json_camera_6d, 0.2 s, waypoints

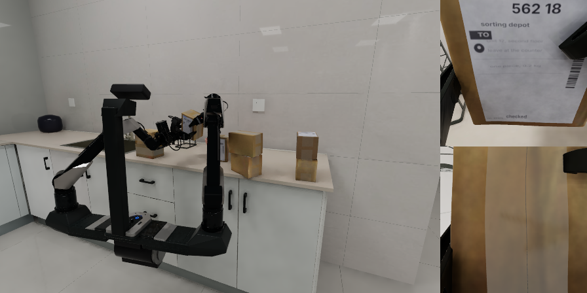R -142 -135 1267, -63 30 72, -61 39 -69, 79. L -187 -104 1276, 58 -39 71, 81 39 -44, 100. Camera 371, 0 -97 -22
{"right": {"position": [-0.142, -0.135, 1.267], "rotation": [0.484, 0.873, 0.061, -0.610, 0.387, -0.691], "gripper": 0.079}, "left": {"position": [-0.187, -0.104, 1.276], "rotation": [0.105, -0.832, -0.544, 0.808, 0.390, -0.441], "gripper": 0.100}}

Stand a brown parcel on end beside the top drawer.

{"right": {"position": [-0.151, -0.130, 1.264], "rotation": [0.477, 0.877, 0.056, -0.594, 0.368, -0.716], "gripper": 0.067}, "left": {"position": [-0.188, -0.101, 1.278], "rotation": [0.113, -0.834, -0.540, 0.810, 0.392, -0.436], "gripper": 0.062}}
